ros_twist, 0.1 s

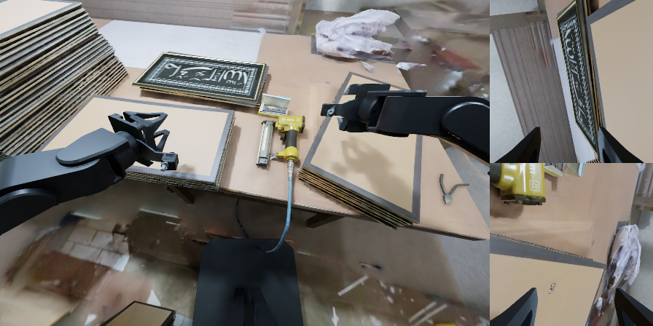R 569 -251 194, 82 1 -58, 58 1 82, 59. L 482 220 209, 89 -33 -31, -25 22 -94, 45. Base. Camera 217 23 481, 51 0 -86, 1 -100 0

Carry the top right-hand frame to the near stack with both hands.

right_twist: {linear: {x: 0.000, y: 0.000, z: 0.000}, angular: {x: 0.00, y: 0.00, z: 0.00}}
right_gripper: {position: 0.059}
left_twist: {linear: {x: 0.000, y: 0.000, z: 0.000}, angular: {x: 0.00, y: 0.00, z: 0.00}}
left_gripper: {position: 0.045}
cmd_vel: {linear: {x: -0.046, y: 0.008}, angular: {z: -0.10}}
